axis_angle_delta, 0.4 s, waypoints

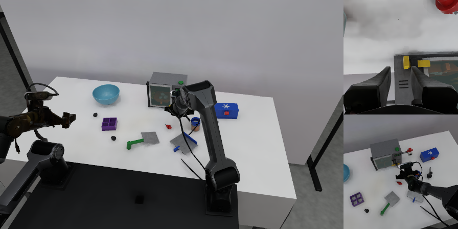R 474 -96 72, 74 6 -67, -4 100 5, 27. L 113 295 294, 85 -8 -52, 10 100 -1, 99. Camera -498 -229 888, 75 13 -65, 18 -98 0

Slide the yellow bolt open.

right position: 5.1 1.7 -3.7; rotation: -0.53 -0.71 -0.47 5.1; gripper: 2.7
